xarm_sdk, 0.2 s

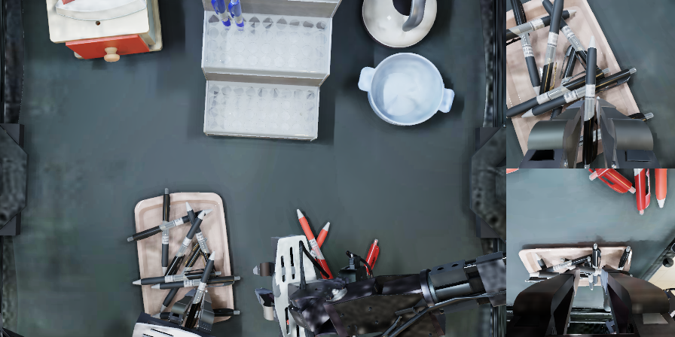R -152 -18 97, -3 42 -91, -100 -8 0, 22. L -192 82 28, 47 -13 -87, -29 -96 -2, 8. Camera 1 1 852, 2 -1 -100, 1 -100 1
right.set_servo_cartesian([-152.3, -18.2, 97.1, -179.8, 25.0, -85.4])
right.set_gripper_position(311)
left.set_servo_cartesian([-191.6, 81.6, 27.7, -179.0, -29.1, -17.1])
left.set_gripper_position(109)

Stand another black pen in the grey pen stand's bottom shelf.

right.set_servo_cartesian([-152.2, -18.3, 96.8, -179.8, 24.9, -85.4])
right.set_gripper_position(309)
left.set_servo_cartesian([-188.2, 79.6, 60.5, -184.0, -27.7, -11.7])
left.set_gripper_position(0)
